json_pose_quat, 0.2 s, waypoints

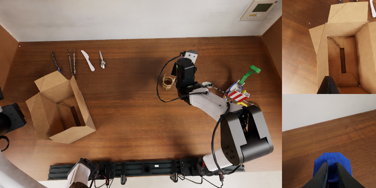R 484 -200 150, 86 -27 -43, -30 -95 -2, 11. L 200 418 325, 53 22 -82, 39 -92 0, 0. Camera 67 31 793, 36 -2 -93, -3 -100 0
{"right": {"position": [0.484, -0.200, 0.150], "rotation": [0.074, 0.834, -0.134, 0.530], "gripper": 0.011}, "left": {"position": [0.200, 0.418, 0.325], "rotation": [0.059, -0.935, -0.189, -0.294], "gripper": 0.000}}

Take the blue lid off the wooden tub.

{"right": {"position": [0.508, -0.214, 0.105], "rotation": [0.039, 0.857, -0.064, 0.509], "gripper": 0.004}, "left": {"rotation": [0.058, -0.935, -0.189, -0.294]}}
